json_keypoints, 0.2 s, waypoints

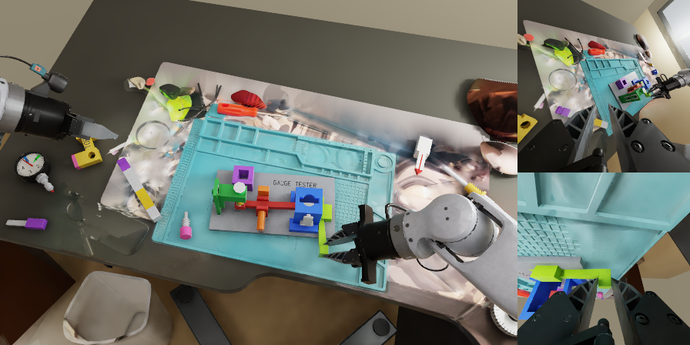R 342 -53 32, -6 71 -70, -100 -8 1, 18. L 446 373 167, 27 -65 -71, -41 -75 52, 19. Camera 83 40 790, 47 7 -88, 16 -99 0
{"right": {"points": [349.7, -138.2, 115.6, 361.2, -51.2, 31.5, 323.5, -54.3, 31.8]}, "left": {"points": [413.4, 450.6, 252.4, 437.6, 358.5, 176.8, 453.7, 387.7, 156.4]}}

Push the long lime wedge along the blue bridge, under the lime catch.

{"right": {"points": [355.5, -137.7, 115.0, 358.1, -51.8, 30.6, 338.1, -53.4, 30.7]}, "left": {"points": [413.4, 450.8, 252.2, 437.7, 358.7, 176.6, 453.7, 387.8, 156.3]}}
